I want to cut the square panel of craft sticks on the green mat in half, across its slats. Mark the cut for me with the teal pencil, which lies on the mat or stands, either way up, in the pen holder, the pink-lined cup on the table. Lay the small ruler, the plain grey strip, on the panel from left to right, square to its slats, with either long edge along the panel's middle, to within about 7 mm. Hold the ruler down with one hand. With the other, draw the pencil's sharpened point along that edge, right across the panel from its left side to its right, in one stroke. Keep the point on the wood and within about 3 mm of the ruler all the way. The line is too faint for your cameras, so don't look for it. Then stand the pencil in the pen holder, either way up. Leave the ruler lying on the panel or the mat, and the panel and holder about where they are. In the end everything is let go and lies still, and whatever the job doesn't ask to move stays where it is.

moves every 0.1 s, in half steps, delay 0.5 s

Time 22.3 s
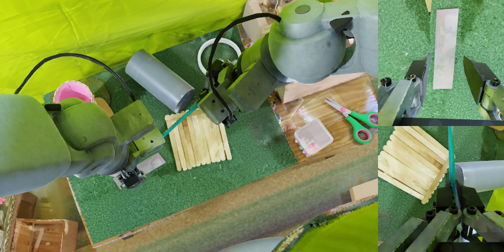C571 R502711332457590507432462562005e619610321 L473732308513599509551501414036e423581272

R559476521531482491495e554508451 L503504503502500498485
R559476519531482491495e558516443 L503504503502500498485
R534486505515490495495 L513476507500504500489
R511496496 L526448514500508500500
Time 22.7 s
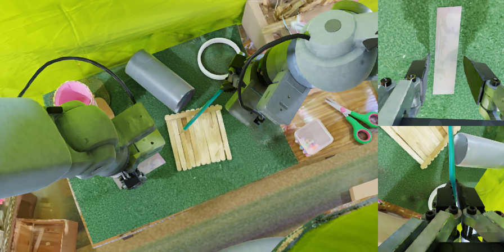C571 R513706337461589522422455543005e627606315 L473735308514599509552501414036e421585272

L525452518502508500500
L541482519502512500500
L560502524500518500500
L561504528500518498500
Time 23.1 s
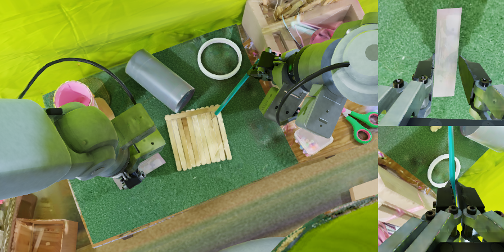C571 R525701342463586536414454522005e636606306 L473735308514599509551500414025e422584272

L557506531502518498500e530522531
L559506532502518500500e528526529
L561504528500518498500
L539502519500510498500
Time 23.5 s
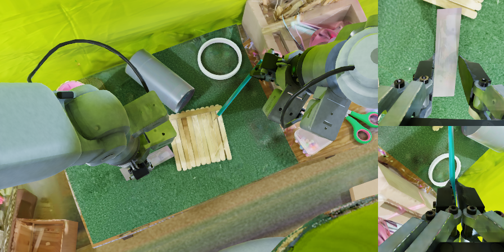C571 R525701341463586536414454522005e637607305 L482729312514599508543501410025e426582274

L527504516500508498500
L529504515500508500500
L533502516502508500500e511518513
L528502512502508498500e504520509
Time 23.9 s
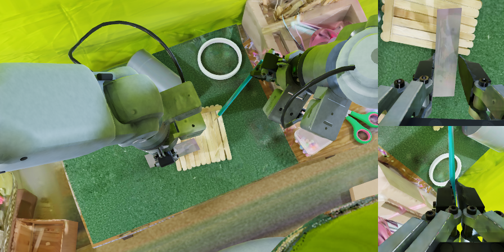C571 R525701341463586536414454522005e638607305 L492730317515599506532501405025e432585280

L525502508500506498500
L521502509500506498500
L523502507500506498500
L519502506500506500500
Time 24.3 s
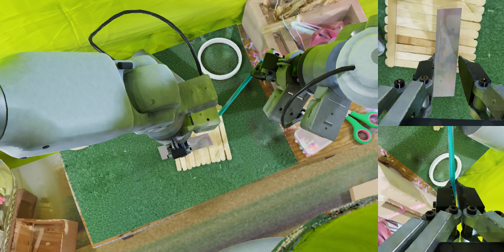C571 R525701341463586536414454522005e638607305 L496730320515599506528501404025e435587282

L521502507e505514507
L517500506e497516503
L512500501
L508500500
